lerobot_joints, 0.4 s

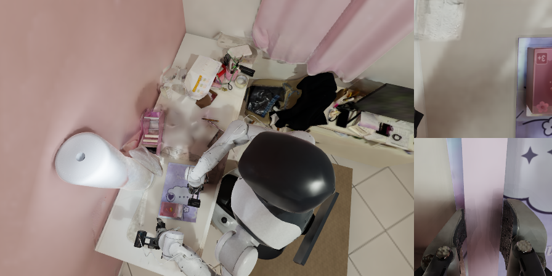R joints -20 -93 -8 -74 -33 -33 60, 275 164 42, -14 29 -95, 89 45 0, 30. L joints 114 -56 -114 -131 55 34 -74, 309 458 150, 47 27 -84, 47 -88 -2, 119. Camera 202 148 1249, 17 -24 -96, -80 -60 0
{"right_j1.pos": -19.7, "right_j2.pos": -93.1, "right_j3.pos": -7.8, "right_j4.pos": -74.0, "right_j5.pos": -33.4, "right_j6.pos": -32.9, "right_j7.pos": 60.0, "right_grip.pos": 25, "left_j1.pos": 114.2, "left_j2.pos": -55.7, "left_j3.pos": -114.3, "left_j4.pos": -130.8, "left_j5.pos": 55.4, "left_j6.pos": 33.5, "left_j7.pos": -73.5, "left_grip.pos": 99}

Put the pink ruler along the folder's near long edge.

{"right_j1.pos": -20.7, "right_j2.pos": -96.9, "right_j3.pos": -9.2, "right_j4.pos": -70.0, "right_j5.pos": -34.7, "right_j6.pos": -34.8, "right_j7.pos": 58.8, "right_grip.pos": 11, "left_j1.pos": 114.2, "left_j2.pos": -55.7, "left_j3.pos": -114.3, "left_j4.pos": -130.8, "left_j5.pos": 55.4, "left_j6.pos": 33.5, "left_j7.pos": -73.5, "left_grip.pos": 99}
